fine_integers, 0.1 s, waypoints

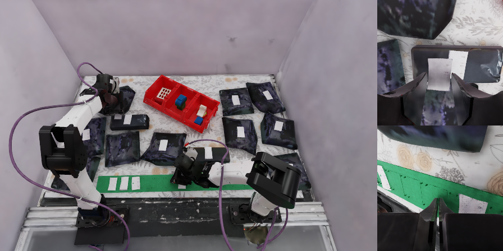R 144 28 18, 33 54 -77, 0 -82 -57, 0. L 445 286 106, 51 4 -86, 5 -100 -1, 37. Camera -126 -34 912, 52 -1 -85, -2 -100 0
14444,2801,1759,-25028,1367,-4270,0,44490,28615,10608,-30029,-753,-8317,3660

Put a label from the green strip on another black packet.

14273,2458,1156,-25200,1301,-4208,0,53027,31853,11449,-30141,46,-8828,2674
